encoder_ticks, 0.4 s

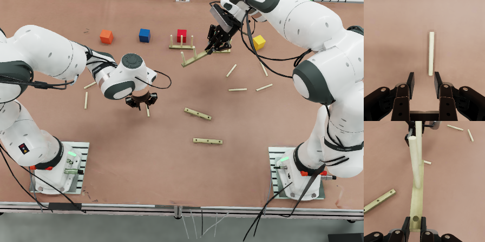R joints 89 20 -65 -115 60 106 -122, 427 -118 243, -30 54 -78, 87 49 0, 17. L joints -50 3 -6 -151 1 154 -69, 237 166 68, 0 0 -100, 21 -98 0, 34. Camera -315 0 1169, 40 -1 -91, 2 -100 2
3056,2279,1308,741,2728,3254,655,17,1479,2087,1982,330,2055,3805,1268,34

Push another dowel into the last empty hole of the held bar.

3056,2279,1308,741,2728,3254,655,0,1479,2187,1996,376,2076,3856,1270,35
